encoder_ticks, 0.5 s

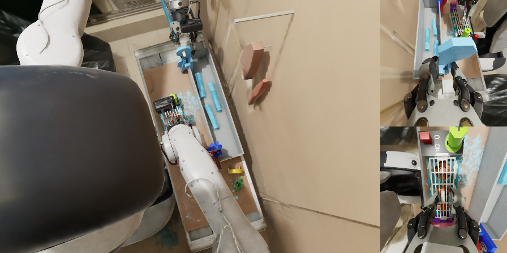R joints -4 -85 -27 -101 -16 10 46, 218 129 69, -2 38 -92, 100 8 1, 23. L joints 16 -23 22 -60 94 -47 76, 314 369 120, -5 -86 -51, -100 2 7, 29. Camera 216 -62 1056, 5 18 -98, 97 -25 0
1997,1077,1744,894,1863,2161,2572,23,2233,1792,2296,1369,3122,1514,2916,29

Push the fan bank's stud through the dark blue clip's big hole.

1981,1072,1730,914,1852,2153,2557,24,2233,1792,2296,1369,3122,1514,2916,0
